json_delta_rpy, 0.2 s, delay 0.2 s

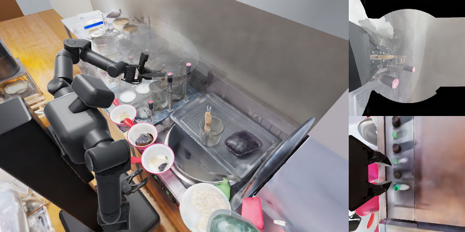R 154 -125 -68, 100 1 2, -1 100 1, 59. L 585 217 287, 92 -7 -38, -5 -100 8, 14. Camera -37 -647 1078, 42 51 -76, 77 -64 0

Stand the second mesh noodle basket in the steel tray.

{"right": {"grip": 0.55}, "left": {"position": {"x": -0.4, "y": 0.1, "z": -1.2}, "grip": 0.00}}
